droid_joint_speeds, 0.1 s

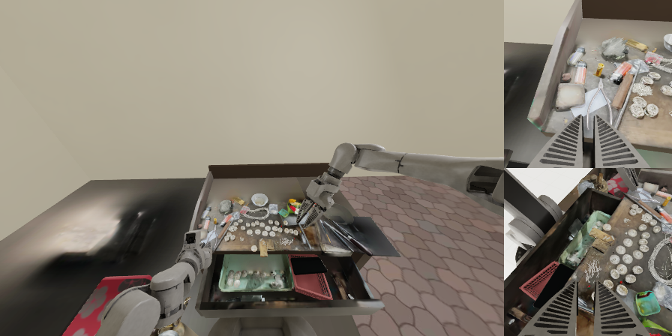R joints 25 -61 -92 -87 22 10 78, 443 -180 114, -25 43 -87, 87 50 0, 26. L joints 89 19 0 -145 -40 54 36, 403 244 25, 70 7 -71, 10 -99 0, 16. Base. Camera 50 32 661, 84 0 -55, -1 -100 -2

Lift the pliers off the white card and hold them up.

[0.00, 0.00, 0.00, 0.00, 0.00, 0.00, 0.00, 0.78, -0.07, 0.01, 0.03, 0.11, 0.01, -0.04, -0.03, 0.87, 0.000, 0.000, 0.00]
